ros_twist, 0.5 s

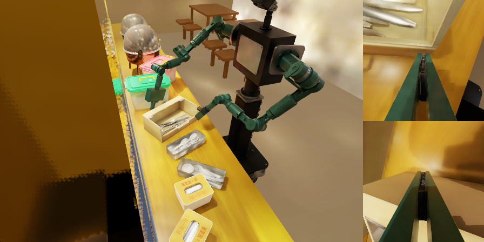R 642 -184 119, 34 13 -93, -80 -49 -35, 0. L 308 -72 55, 17 -55 -82, -87 -47 13, 0. Camera 802 1058 1012, -23 -74 -63, -95 30 0

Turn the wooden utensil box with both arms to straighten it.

right_twist: {linear: {x: 0.000, y: 0.000, z: 0.000}, angular: {x: 0.00, y: 0.00, z: 0.00}}
right_gripper: {position: 0.000}
left_twist: {linear: {x: -0.002, y: 0.003, z: -0.025}, angular: {x: 0.00, y: 0.00, z: 0.00}}
left_gripper: {position: 0.000}
